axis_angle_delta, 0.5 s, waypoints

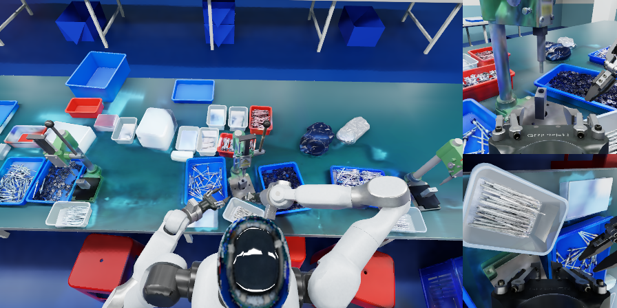R 418 -5 144, 31 49 -82, -3 86 50, 15. L 444 89 153, 68 -64 -36, -68 -73 0, 60. Camera -101 36 1273, 57 3 -82, 5 -100 1

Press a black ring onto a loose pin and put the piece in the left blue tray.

right position: -4.3 1.2 -2.9; rotation: -0.31 -0.39 0.87 45.5; gripper: 1.4
left position: 0.0 0.0 0.0; rotation: 0.78 0.53 0.34 0.1; gripper: 6.0
